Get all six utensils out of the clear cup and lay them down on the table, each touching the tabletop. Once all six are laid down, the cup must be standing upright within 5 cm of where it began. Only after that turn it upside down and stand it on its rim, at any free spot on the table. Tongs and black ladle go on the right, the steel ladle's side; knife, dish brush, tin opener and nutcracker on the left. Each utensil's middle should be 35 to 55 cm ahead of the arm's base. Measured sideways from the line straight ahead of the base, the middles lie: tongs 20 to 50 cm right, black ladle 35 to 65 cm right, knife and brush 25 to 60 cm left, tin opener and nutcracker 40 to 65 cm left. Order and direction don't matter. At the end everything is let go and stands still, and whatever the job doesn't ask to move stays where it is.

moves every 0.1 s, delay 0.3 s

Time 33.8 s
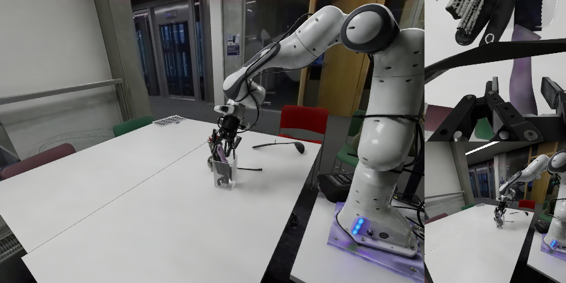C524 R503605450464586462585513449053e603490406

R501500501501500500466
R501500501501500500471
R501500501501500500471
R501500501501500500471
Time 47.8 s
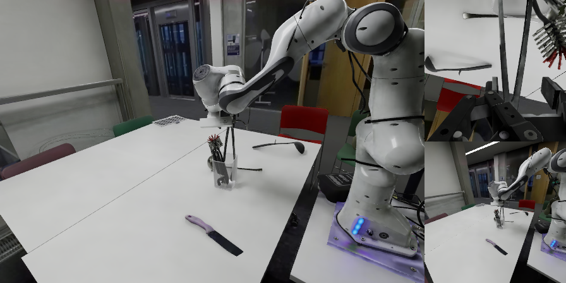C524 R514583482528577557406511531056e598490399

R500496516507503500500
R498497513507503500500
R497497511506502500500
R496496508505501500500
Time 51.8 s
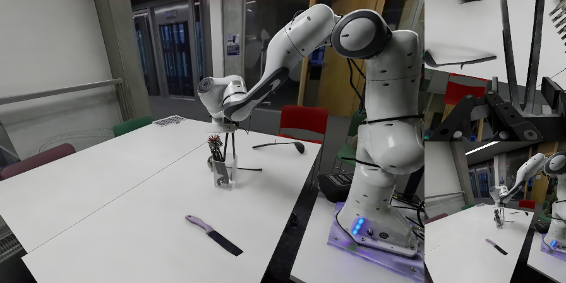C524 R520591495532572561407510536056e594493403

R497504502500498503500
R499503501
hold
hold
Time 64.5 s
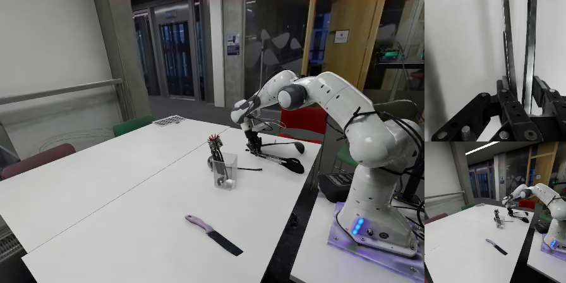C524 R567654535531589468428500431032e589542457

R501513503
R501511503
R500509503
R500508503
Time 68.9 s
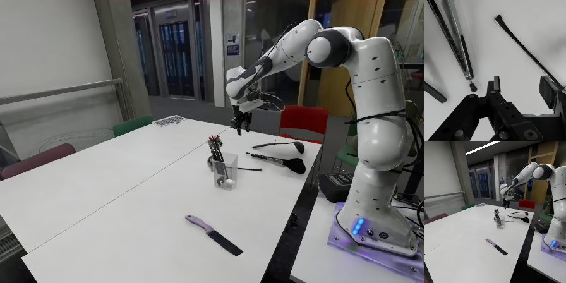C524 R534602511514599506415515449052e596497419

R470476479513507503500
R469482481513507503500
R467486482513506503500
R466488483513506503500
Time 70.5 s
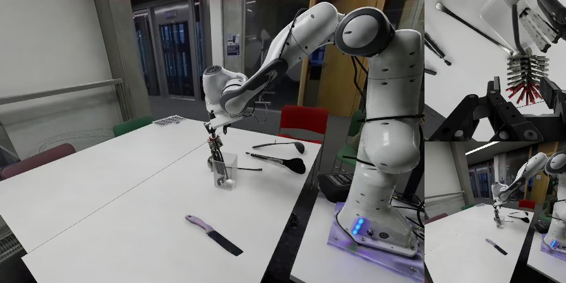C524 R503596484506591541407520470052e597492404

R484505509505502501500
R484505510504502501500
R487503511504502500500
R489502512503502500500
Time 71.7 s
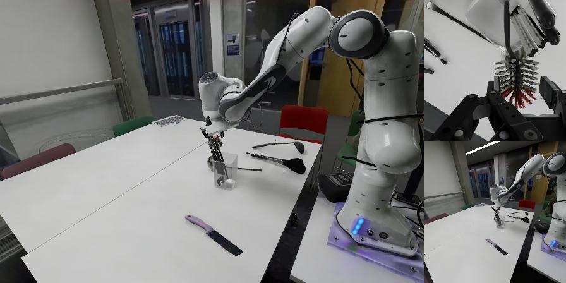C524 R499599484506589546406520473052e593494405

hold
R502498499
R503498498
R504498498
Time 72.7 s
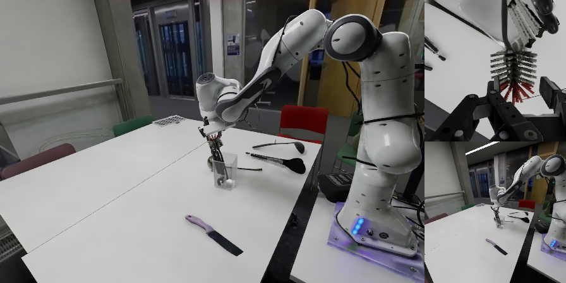C524 R498599486506588546406520474052e591495406

R501498498
R501499498
R501500498
R501501498
R501501498
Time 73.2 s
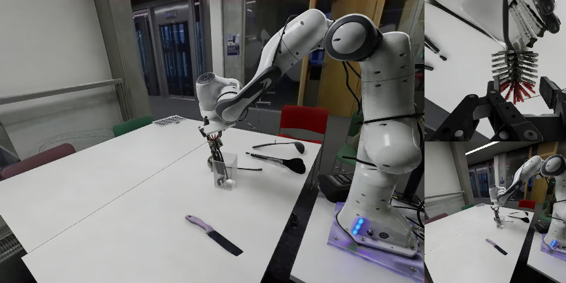C524 R498599486506588546406520474052e591495406

R501501498
hold
hold
hold
hold
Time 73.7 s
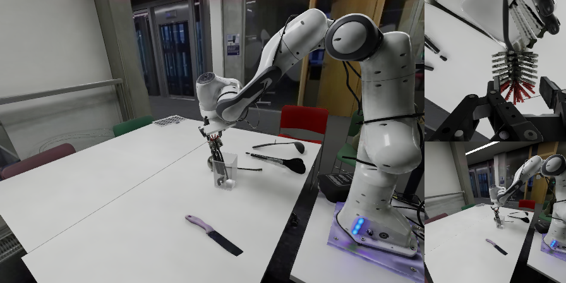C524 R498599485506588546406521474052e592494405

hold
R501510505
R501518509
R501519510
R498521513
R495522515
R494522516
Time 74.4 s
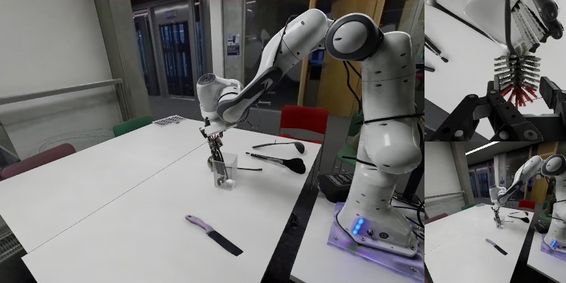C524 R500601485508589546406522474052e591495406

R493521515
R493518514
R492516513
R492515513
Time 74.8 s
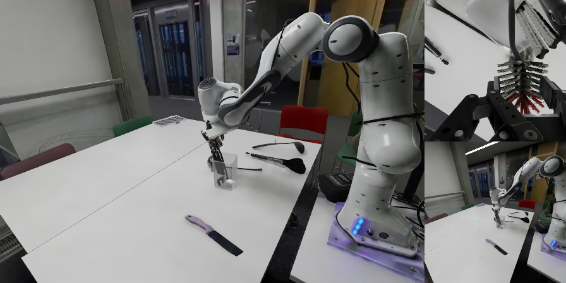C524 R501606487508589546406522474052e590496407

R492515513
R492514512
R492512511
R492509510
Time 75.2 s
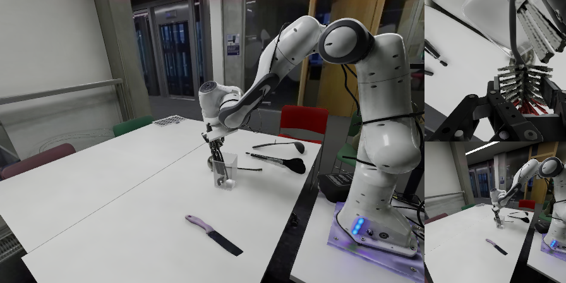C524 R501608488508589546406522473052e589496408

R492507510
R491506509
R493506508
R494505506
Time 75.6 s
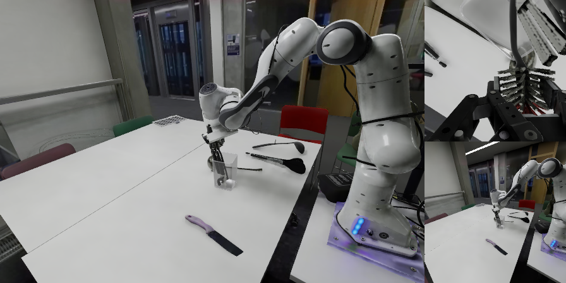C524 R501610489508589546406522473052e588497409

R495502504
R497500502
R498499501
hold
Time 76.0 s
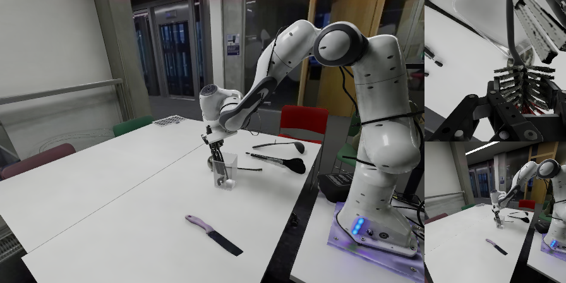C524 R499611491506589546406520474052e587498410

hold
hold
R502500499
R502500499
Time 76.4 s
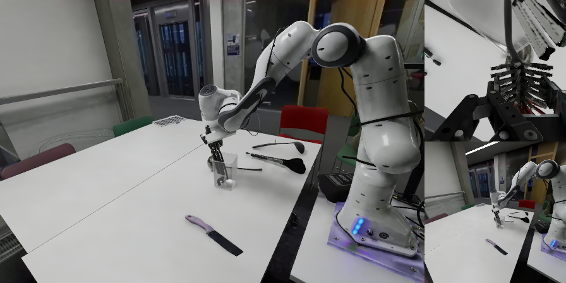C524 R499611491506589546406520474052e586498410

R502500499
R502500499
R502500499
R502500499
R502500499
R502500499
R502500499
R502500499
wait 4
R501498499500500500460
R501498499500500500460
R501498499500500500460
R501498499500500500461
R501498499500500500470
R501499499500500500478
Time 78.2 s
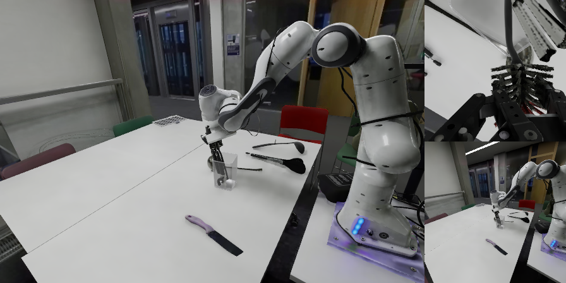C524 R499611491506589546406520474027e586498410

R500499499499500500482
R500500499499500500482
R500499500499500500482
R500499499
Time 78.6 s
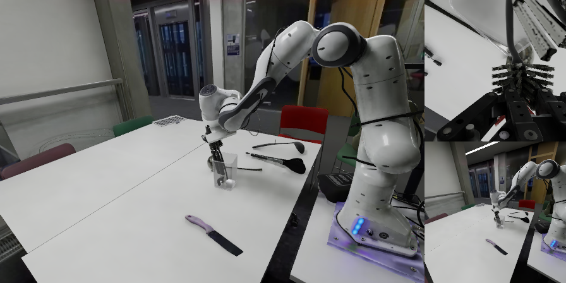C524 R499611491506589546406520474019e587498410

R500500499
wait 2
R500497499
R500493499
R499480499
R497468498
R496454497
R494444496
R493438496
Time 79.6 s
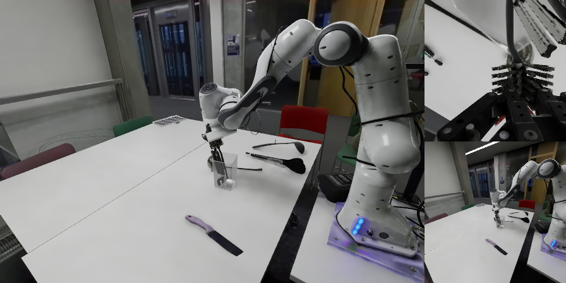C524 R499606491506589545406520474019e589496408

R493437496
R493437496
R492438497
R491439497
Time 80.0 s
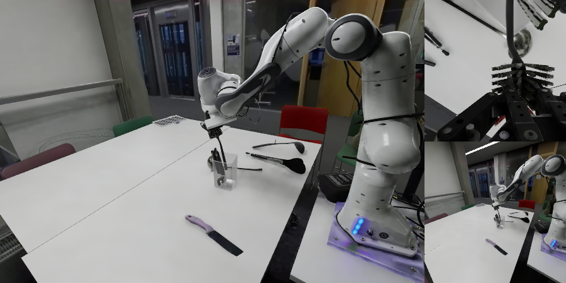C524 R499587490506589545406520474019e594493405

R490440497
R490440497
R489440497
R490459499
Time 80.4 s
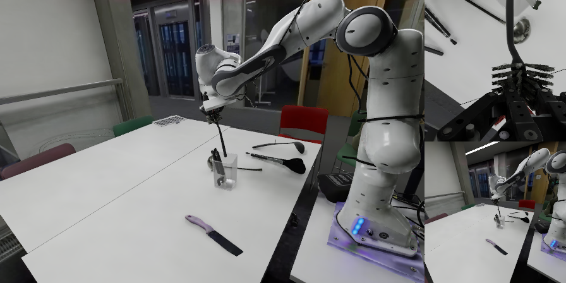C524 R498570489506589546406520474019e598491403

R490478500
R492494502
R492502502
R492504502
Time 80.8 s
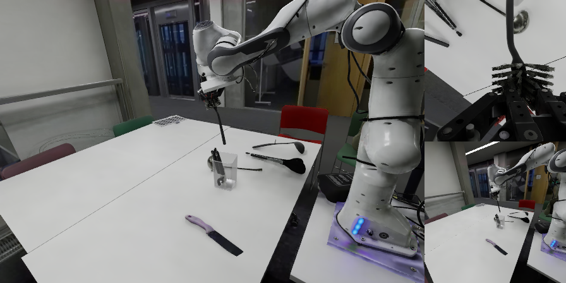C524 R497555488505589546406519473019e600490401

R492503502
R492503503
R493502503
R495501502
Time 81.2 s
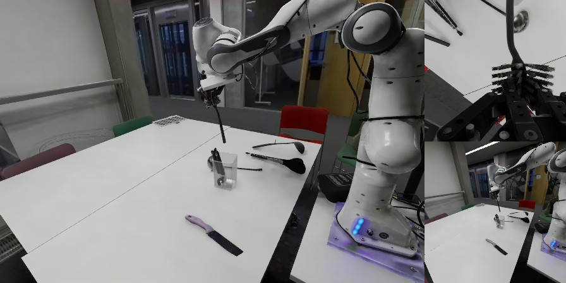C524 R497555488506589545406520473019e599490402

R498500502
hold
hold
hold
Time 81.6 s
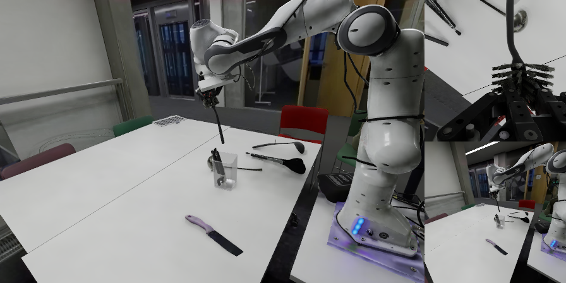C524 R495556489506589545406520473018e598491402

hold
hold
hold
hold
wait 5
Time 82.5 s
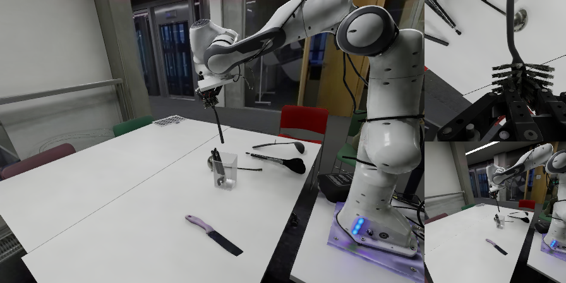C524 R495555489506589545406520473018e597491402

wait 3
R498502485496499499490
R495505471491499497490
R492508459488499496490
R489510455486498495490
R487511455486498495490
R488509470489499496490
R486513473489499496490
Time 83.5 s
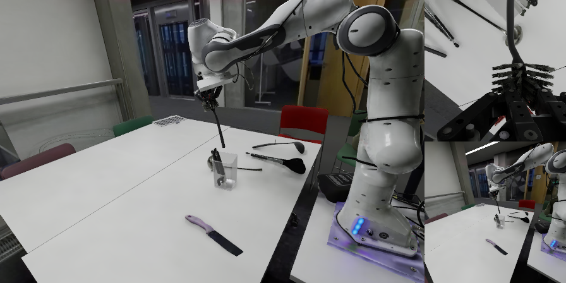C524 R495558478509593535407520470018e597491402

R485517472488499495490
R483522467486499495490
R484518476489499496490
R484519476489499496490
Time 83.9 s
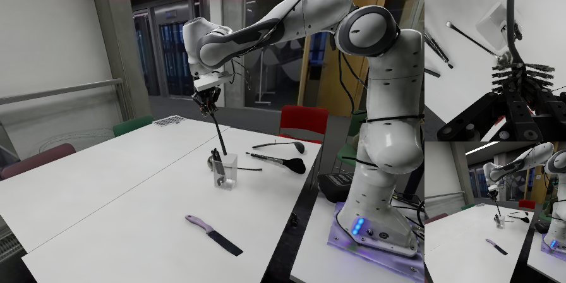C524 R493561466512597523408519466018e595492401

R484521474488499495490
R484524469486499495490
R485520477489500496490
R485522477489500496490
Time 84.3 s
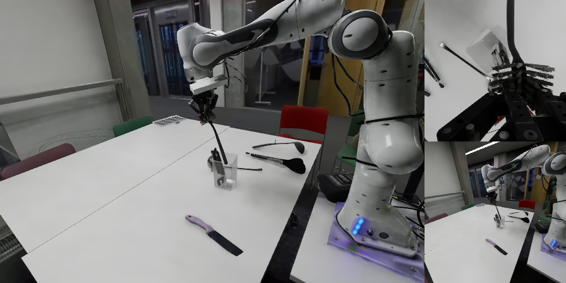C524 R490568454516598508410518461018e590494403

R485525475488499495490
R485528470486499495490
R486523478489499496490
R486525479489500495490
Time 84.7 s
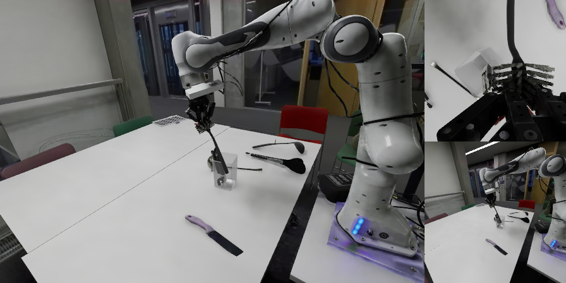C524 R489573446519598498411517458018e586497404

R486527477488500495490
R485530473486500495490
R486525480489500496490
R486527480488500495490
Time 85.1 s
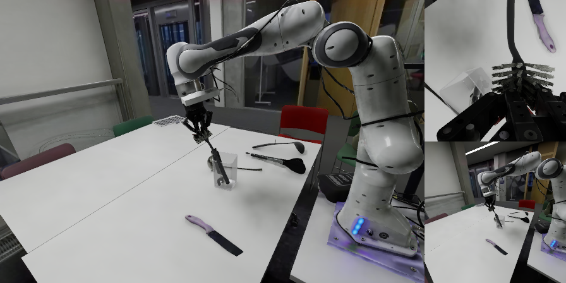C524 R486582435524596484413514454018e581501406

R487529479487500495490
R486532475485499495490
R488527483488500496490
R487529482488500496490
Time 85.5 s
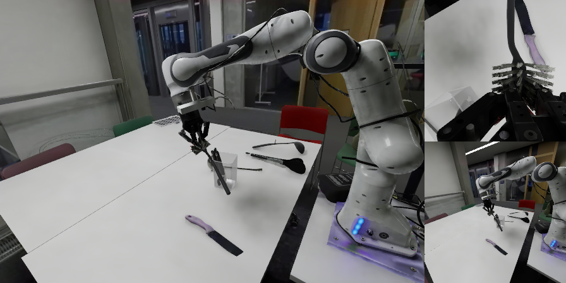C524 R484590426529592472414512451018e576505407

R487530481487500495490
R487533476485500495490
R488527483488500496490
R488530484488501495490
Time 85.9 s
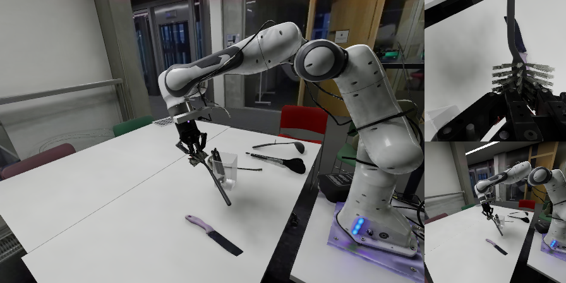C524 R482598418533586462415509447018e570511410

R488531482487501495490
R487535479485501495490
R488529485488501496490
R488532485489501496490
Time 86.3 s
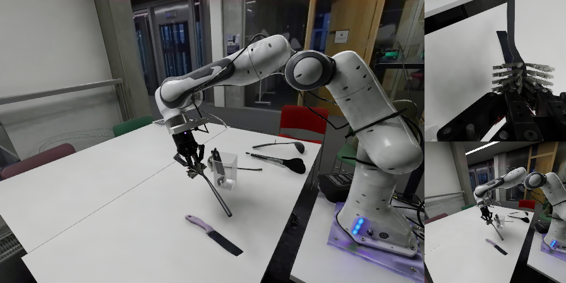C524 R481606410537579452416506445018e565518412

R488533483490501496490
R488536480489501496490
R489529485492501497490
R489532485493501497490
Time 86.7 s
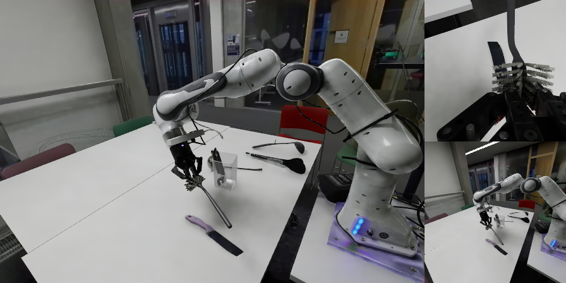C524 R479616403540572444417502444018e560526414

R489535484495501498490
R488539481495501498490
R488533486497502498490
R486537486
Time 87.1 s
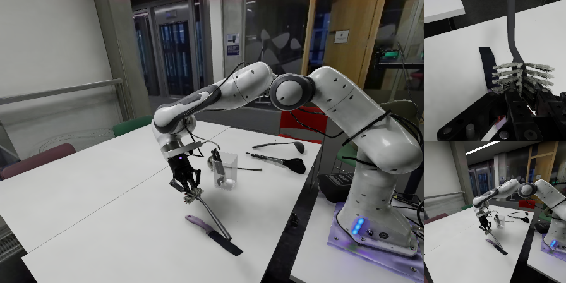C524 R478623398542568440418500443018e556533414

R485541486
R484546483500503501490
R486538487501503501490
R486539489501503500490
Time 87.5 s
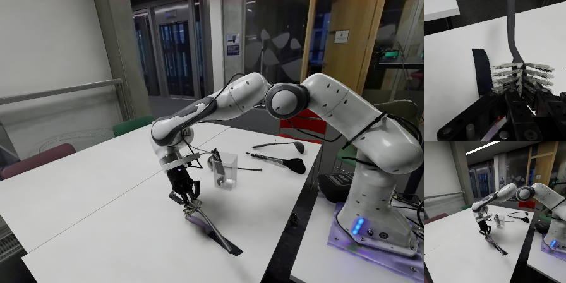C524 R477634391544565438419500442018e553540413

R487537491501503500490
R487537493501504501490
R487535495501504501490
R489527498501504501490
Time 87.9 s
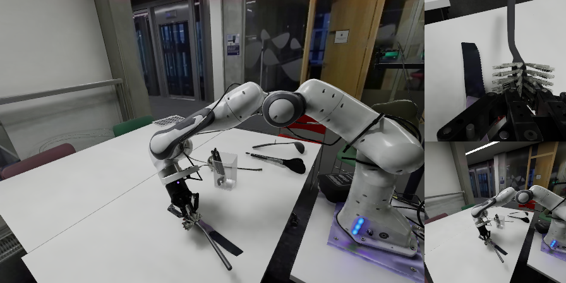C524 R476643386545565438419500442018e551545412

R489523499501503500490
R489520501501503501490
R489520501501503501490
R491520502501503501490
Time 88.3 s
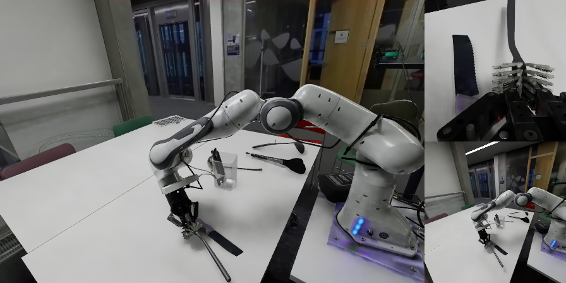C524 R475649384544565438419500442018e549549411

R491520502501503500490
R491520502501503500490
R491520502501503500490
R492519502501503500490
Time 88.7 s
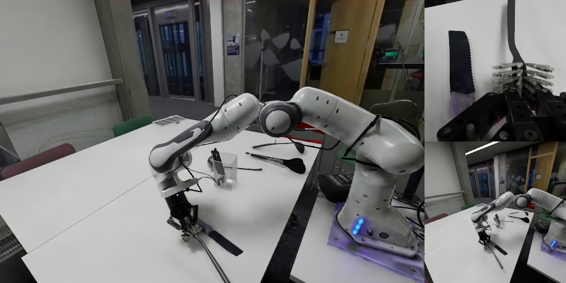C524 R475653383544565438419500442018e549552411

R492516503501503501490
R492513503501503501490
R492511504501503501490
R492509504502503501490
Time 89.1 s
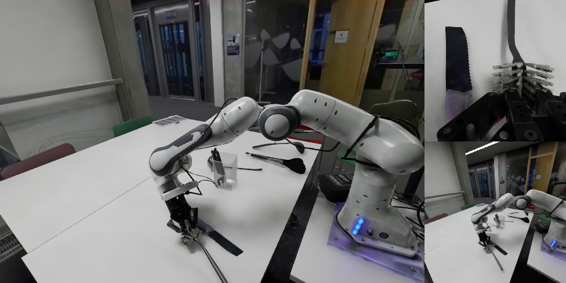C524 R474655383544564438419500442018e548554411

R493509503502503500490
R493510503501503500490
R495509503501503500490
R496507502
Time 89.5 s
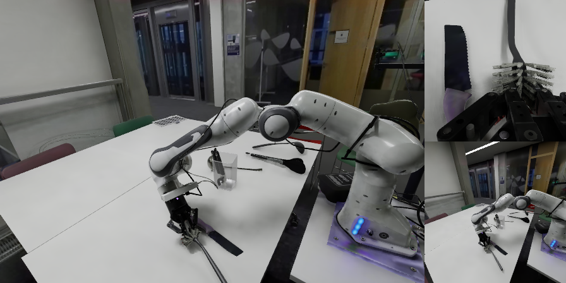C524 R474656383544565438418499442018e548555411

R498504502
R499500501
R500498501
R500498501
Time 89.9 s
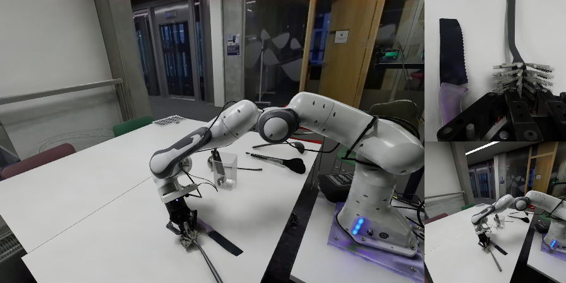C524 R473658383542565437417499444018e548557411

R501499501
R502499501
R502500501
R502499500
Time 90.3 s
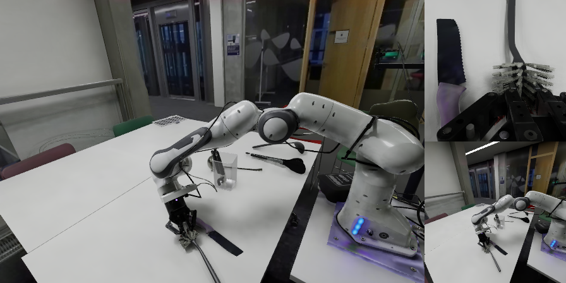C524 R472658384542565437417500445018e548557411

R502499500
R502499500
R502499500
R502499500
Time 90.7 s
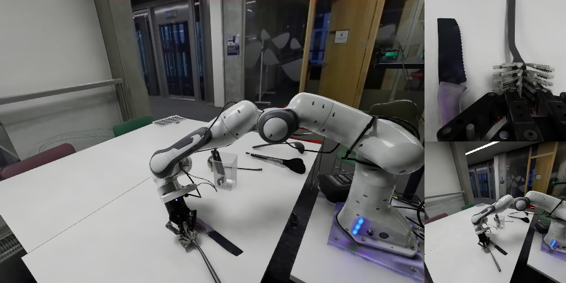C524 R472658384542565437417500445018e548557411

R502499500
R502499500
R502499500
R502499500
R502499500
R502499500500499500540
R502499500500499500540
R501499500500499500540
R501499500500500500540
R501499500500500500537
R501499500500500500528
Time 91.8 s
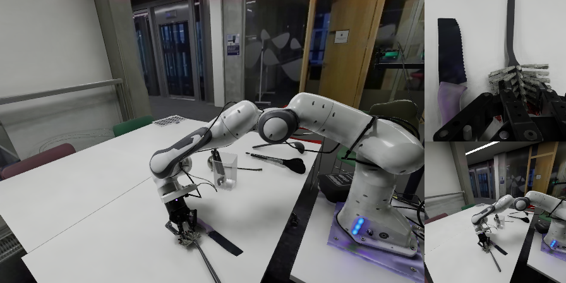C524 R472658384542565437417500444040e548557411

R501498500500500500520
R500498500500500500512
hold
hold
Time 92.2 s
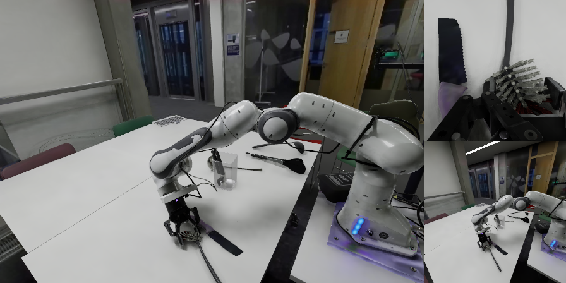C524 R472658384542565437417500444069e548557411

hold
hold
hold
hold
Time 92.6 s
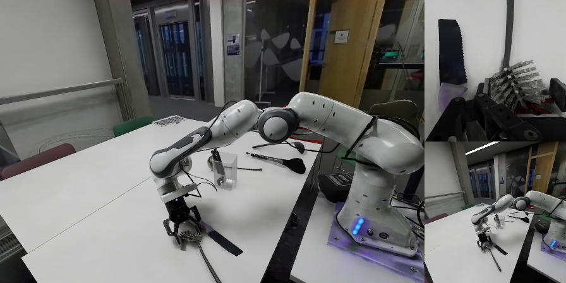C524 R472657384542565437417500444072e548555411

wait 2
R500491501
R499481502501500500500
R497467510506502499500
R496456516511503499500
R496454523517505498500
R497456527522506497500
R498463527525507497500
R497470526527507497500
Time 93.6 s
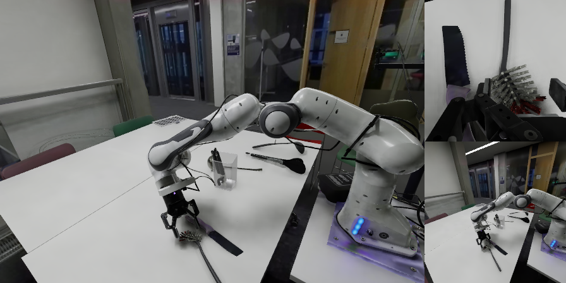C524 R470646389540571442415505448072e550547410

R496477526528507498500
R494481527528508498500
R493484529528508499500
R492484530528508500500
